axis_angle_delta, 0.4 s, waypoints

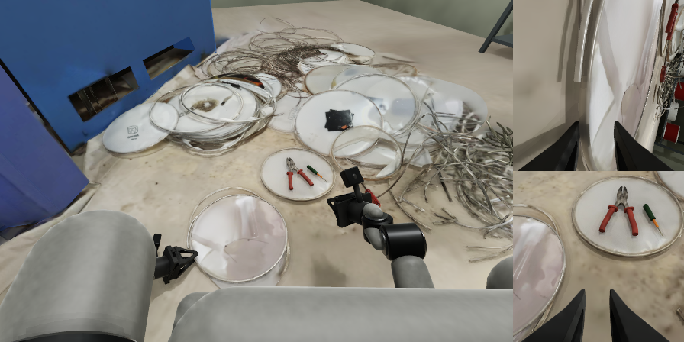R 470 -157 217, 75 31 -58, 38 -93 -1, 20. L 387 268 24, 52 -69 -50, 28 -41 87, 27. Base. Camera 64 60 748, 70 1 -71, 1 -100 0

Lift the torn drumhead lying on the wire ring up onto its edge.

right position: 0.0 0.0 0.0; gripper: 2.1
left position: 0.2 -0.4 -0.2; rotation: -0.61 0.70 0.38 0.6; gripper: 0.0
